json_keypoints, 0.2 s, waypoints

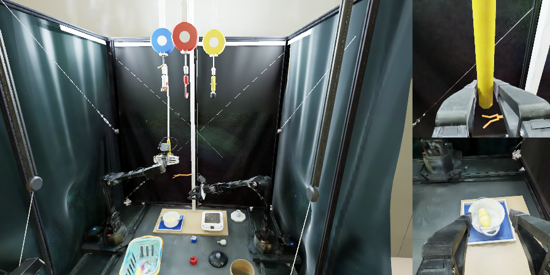R 197 20 251, 0 95 -30, 100 -1 -1, 48. L 212 152 541, 100 1 -1, 1 -100 0, 16. Camera -999 -168 1026, 96 6 -28, 6 -100 1
{"right": {"points": [196.3, -93.9, 288.1, 162.5, 20.6, 251.8, 230.6, 20.2, 251.1]}, "left": {"points": [92.4, 150.8, 542.1, 212.7, 134.3, 540.8, 212.2, 170.5, 540.8]}}

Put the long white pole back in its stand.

{"right": {"points": [194.9, -91.4, 294.4, 160.5, 23.5, 259.7, 228.9, 23.7, 260.1]}, "left": {"points": [87.1, 148.0, 504.8, 207.3, 139.9, 502.4, 206.9, 159.9, 502.3]}}
